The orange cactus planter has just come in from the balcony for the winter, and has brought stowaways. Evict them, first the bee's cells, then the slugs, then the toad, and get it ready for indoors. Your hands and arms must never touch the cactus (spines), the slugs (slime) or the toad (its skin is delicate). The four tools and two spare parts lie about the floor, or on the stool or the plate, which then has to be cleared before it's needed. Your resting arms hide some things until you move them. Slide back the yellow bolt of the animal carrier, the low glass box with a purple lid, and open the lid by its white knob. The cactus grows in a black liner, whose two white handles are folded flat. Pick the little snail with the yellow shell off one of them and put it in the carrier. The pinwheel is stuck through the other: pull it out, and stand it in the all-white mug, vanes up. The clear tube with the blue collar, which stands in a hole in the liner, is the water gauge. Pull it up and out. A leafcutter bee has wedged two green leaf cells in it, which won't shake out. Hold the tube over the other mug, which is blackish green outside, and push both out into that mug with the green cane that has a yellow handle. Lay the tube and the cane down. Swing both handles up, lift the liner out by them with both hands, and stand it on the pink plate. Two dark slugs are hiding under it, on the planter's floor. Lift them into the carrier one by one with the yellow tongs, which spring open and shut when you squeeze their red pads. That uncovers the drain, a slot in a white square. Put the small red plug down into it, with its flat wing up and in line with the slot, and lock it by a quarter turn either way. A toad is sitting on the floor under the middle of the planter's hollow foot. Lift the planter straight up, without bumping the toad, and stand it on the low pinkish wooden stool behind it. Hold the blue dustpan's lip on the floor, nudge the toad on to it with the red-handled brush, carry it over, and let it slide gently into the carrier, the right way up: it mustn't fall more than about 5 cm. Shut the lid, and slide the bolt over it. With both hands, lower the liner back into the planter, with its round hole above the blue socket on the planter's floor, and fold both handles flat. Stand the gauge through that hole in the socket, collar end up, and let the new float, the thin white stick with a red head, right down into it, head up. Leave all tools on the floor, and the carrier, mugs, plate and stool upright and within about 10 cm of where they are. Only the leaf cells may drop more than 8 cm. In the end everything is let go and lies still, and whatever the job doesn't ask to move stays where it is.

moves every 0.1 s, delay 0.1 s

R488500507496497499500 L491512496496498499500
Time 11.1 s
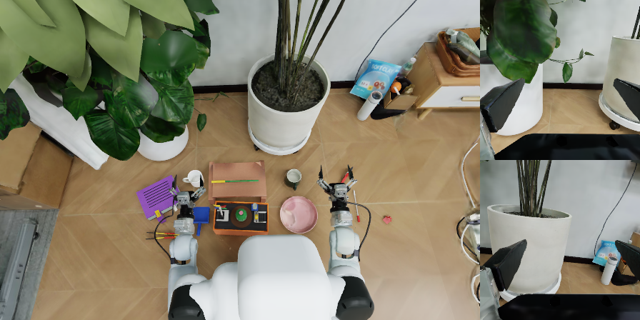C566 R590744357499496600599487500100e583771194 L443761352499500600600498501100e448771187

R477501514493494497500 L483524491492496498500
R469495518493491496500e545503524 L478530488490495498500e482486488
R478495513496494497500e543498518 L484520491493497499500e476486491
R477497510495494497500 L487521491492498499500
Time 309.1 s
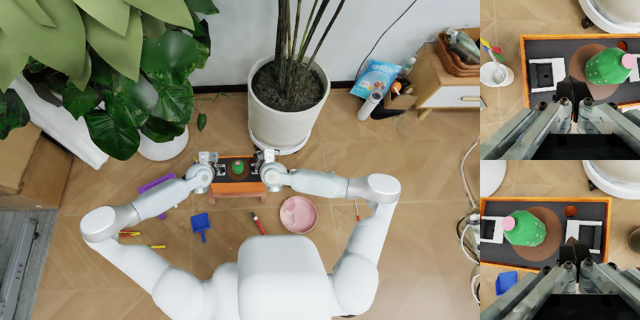C566 R513797378476586546597520512000e616717312 L474797372520585549598482491000e390707282

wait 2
R513494498 L487494496
R527489496 L475488491
R534484496 L470483490
R522488497 L483487493
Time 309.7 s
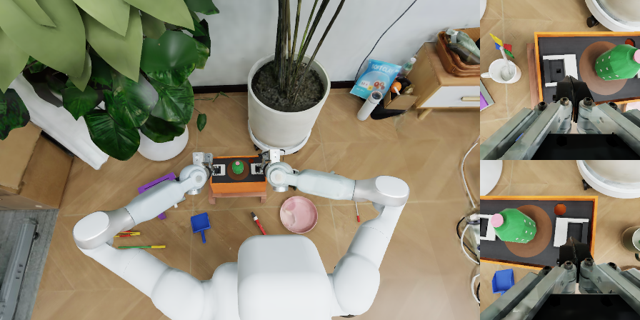C566 R522794376477586545597520512000e621715308 L465794369519585548598483491000e387706276

R522491497502501500540 L483487493501500500540
R528493496502503499540 L478485489501501500540
R536493496502505498540e522502477 L471482488502500501540
R524495498501504499528e514504484 L483487493501500500540
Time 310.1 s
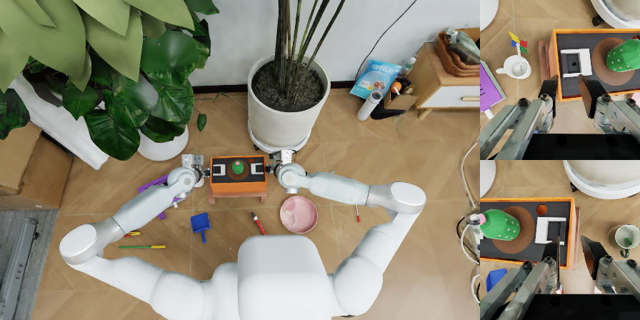C566 R534791375480585548598518508038e629713301 L455790365518585549598484491037e382703266

R523500497501505499516 L485489490502499501540
R530502496502507498508 L478490486503498503540
R537504495503508498500 L473490482504497504538
R524503496502505498500 L484493487502499502525
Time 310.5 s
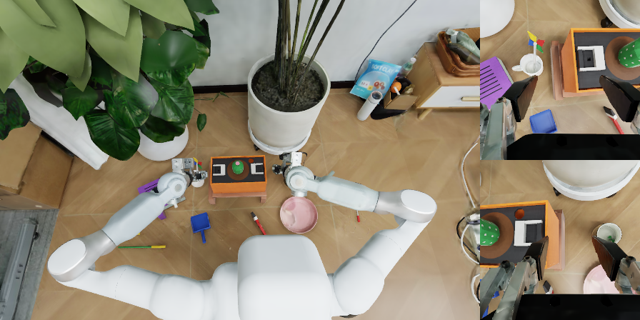C566 R545791374486584552599516500054e635713295 L446786360514584552599488494086e379702255

R524507496501505498500 L484496486502499502514
R528509497502507498500e510507484 L477497485503498503505
R536513495502509497500e512509480 L473499480503498503500
R522509495501505499500 L484500486
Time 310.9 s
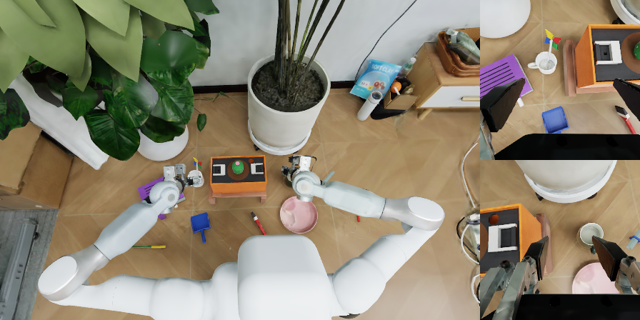C566 R557794373495583555599513491054e639714289 L437785354509582556600492496099e377702244

R522509496502505499500 L483501485501499501500
R528511498503507498500 L478500483502498502500
R534517494502508497500 L471501479502497503500
R524512495501505498500 L484501485
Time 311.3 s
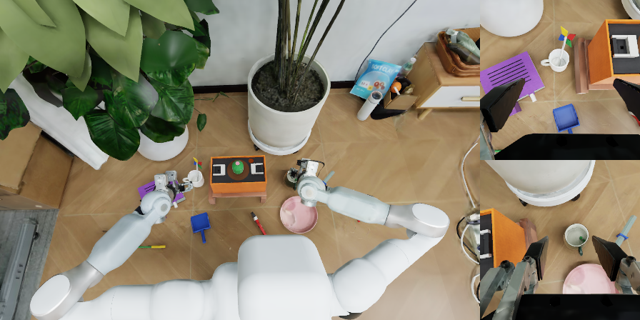C566 R568798372502581558598511482054e642716284 L427785348504581558600496499099e377701232

R522515496501506498500 L483501485502499502500
R526518498502507498500 L478500483503499503500
R532524495501509497500 L472502479502497503500
R523517497501506498500e502508492 L483501486
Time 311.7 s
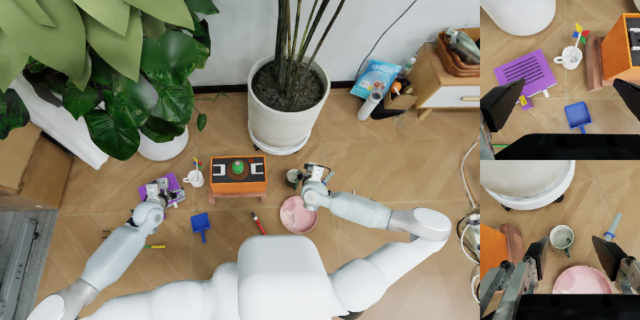C566 R579805371510580560596509473054e643717281 L418785341499579561600500501099e378701221

R518520497501505498500e500512495 L495501494
R521525498502507498500 L502500499
R524531497502509497500 L502500500
R516523498501506498500 L502500500
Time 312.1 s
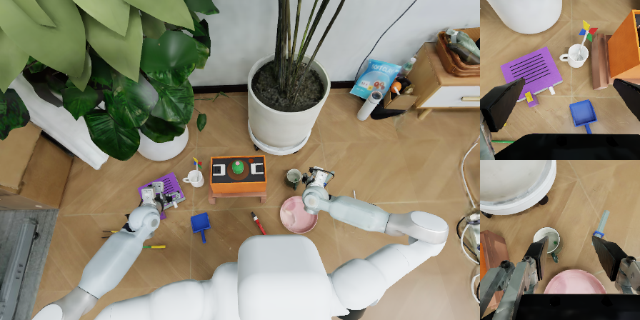C566 R587813370518577561593507464054e643721280 L416785340499579561600500502099e379700217

R512525498501506498500 L502500500e500494502
R513529500503507497500 L502500500e500494502
R515538496502508497500 L503499500
R511527497500505498500 L503499501
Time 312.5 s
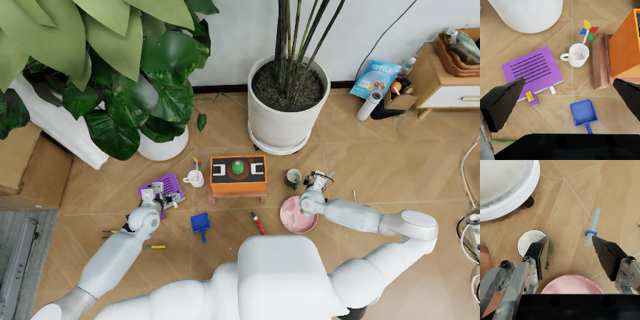C566 R592824369525575561590506456054e639727282 L416785339498580561600501502099e379699217

R511526498501506498500 L503499501
R512529500503508497500e487525502 L503499501
R513538497502508497500e484530502 L503499501
R509527498501506498500 L503499501
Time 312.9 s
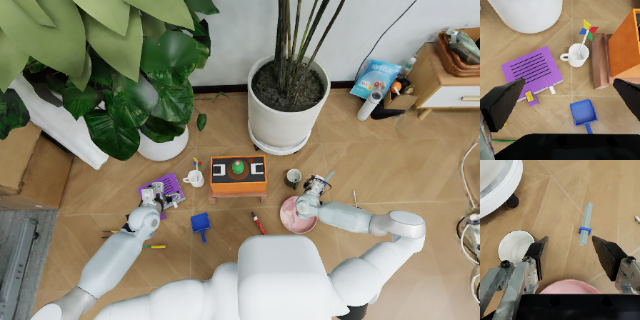C566 R596835368533573560585504448054e635735283 L416785339498579561600500502099e379699217

R510525500501506498500 L503499501
R511530501502507498500 L503499501
R513535499502507497500 L502500501
R510525499502505497500
